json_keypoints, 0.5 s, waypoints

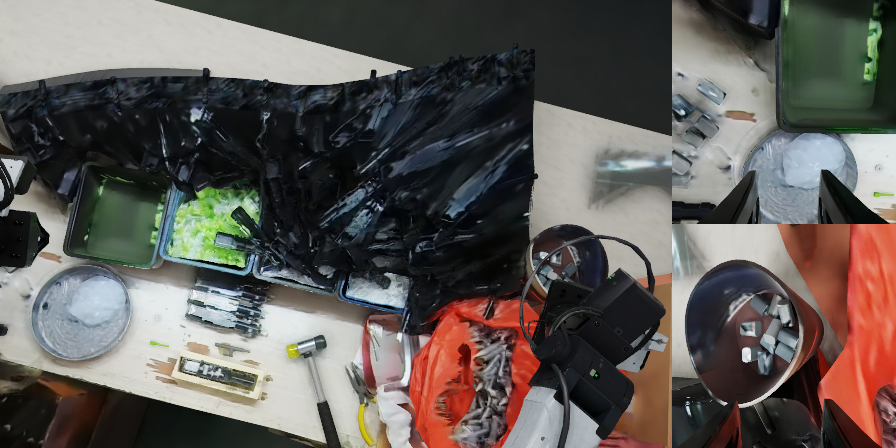R 500 -534 191, 43 -40 -81, -88 0 -47, 41. L 440 207 166, 24 -8 -97, 12 -99 11, 31. Camera 348 -131 890, 27 -8 -96, 19 -97 13
{"right": {"points": [449.0, -486.4, 288.5, 527.6, -534.4, 205.7, 473.4, -534.2, 176.9]}, "left": {"points": [410.8, 216.4, 282.4, 442.8, 181.6, 169.1, 436.9, 232.1, 163.5]}}

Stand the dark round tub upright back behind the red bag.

{"right": {"points": [449.2, -486.6, 286.8, 528.0, -534.4, 203.9, 472.9, -534.2, 174.8]}, "left": {"points": [410.8, 216.3, 282.2, 443.0, 181.1, 169.1, 436.9, 232.6, 163.3]}}
